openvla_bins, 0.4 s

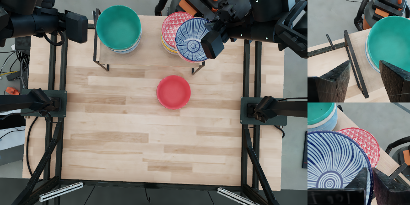R 161 -224 481, -51 -40 76, 68 -73 8, 6. L -230 -235 473, 30 -45 84, 93 35 -14, 35. Camera 799, -1 -2 -100

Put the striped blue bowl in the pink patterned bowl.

110 93 142 129 132 153 0 128 128 128 128 128 128 116
